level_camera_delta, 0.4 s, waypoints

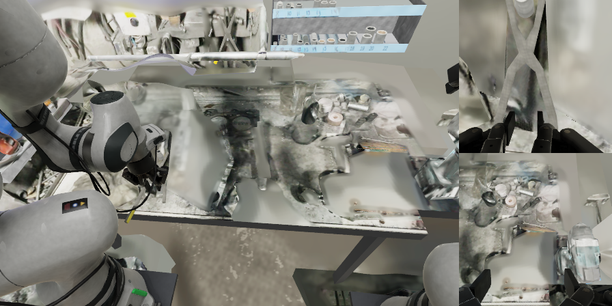R 439 309 402, 7 87 48, 99 -2 -11, 89. L -286 665 450, 0 100 0, 100 0 1, 32. Camera 699, -5 75 66, 100 7 0

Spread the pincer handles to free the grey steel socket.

L500490500500500500501
